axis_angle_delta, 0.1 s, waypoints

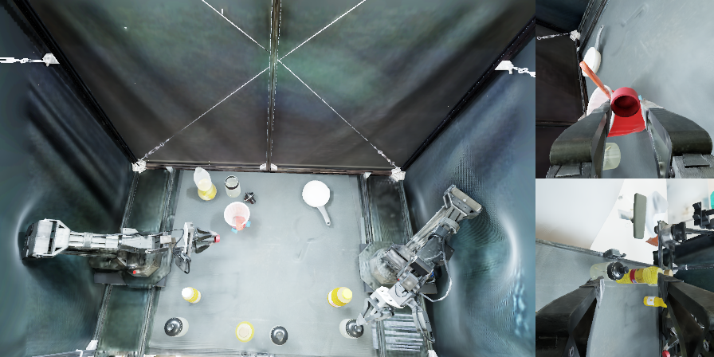R -200 -275 329, -63 57 -52, -4 65 76, 50. L 65 191 147, 19 -91 -37, -55 21 -81, 28. Camera -221 8 1250, 44 -1 -90, 3 -100 2

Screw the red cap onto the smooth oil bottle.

right position: 1.5 2.4 -0.5; rotation: 0.62 0.29 -0.73 6.7; gripper: 5.0
left position: -1.3 -1.7 0.6; rotation: -0.57 0.82 -0.06 7.6; gripper: 0.0
